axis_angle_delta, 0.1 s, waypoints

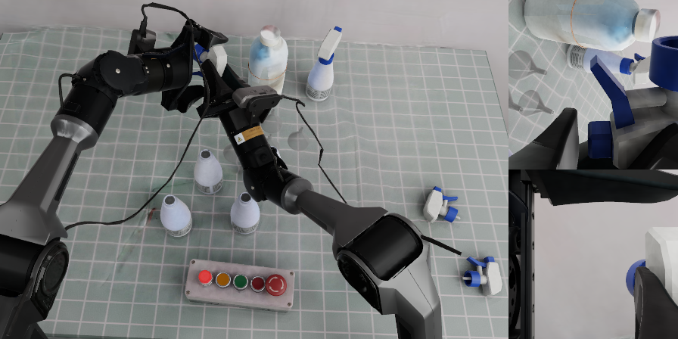R 489 63 256, 83 45 34, 56 -60 -57, 26. L 489 73 263, 60 -59 -54, 42 -34 84, 94. Camera -2 3 861, 44 -2 -90, 2 -100 3

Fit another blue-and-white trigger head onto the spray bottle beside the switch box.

right position: 0.0 0.0 0.1; rotation: -0.06 -0.04 -1.00 0.6; gripper: 1.4
left position: -1.8 1.7 1.1; rotation: 0.55 0.83 -0.13 1.5; gripper: 9.3
